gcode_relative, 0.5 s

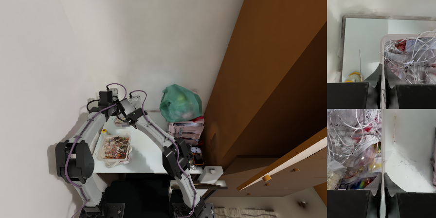R 439 86 205, 76 3 -64, 4 -100 1, 3. L 507 227 205, 80 4 -60, 5 -100 -1, 3. Camera -99 -61 866, 69 -1 -73, 0 -100 2

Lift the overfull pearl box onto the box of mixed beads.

T1 G91 G1 X-0.7 Y0.7 Z-0.1 A0.1 B0.0 C-0.1 S0.0
T2 G91 G1 X0.4 Y-0.1 Z0.0 A0.1 B0.2 C0.0 S0.0
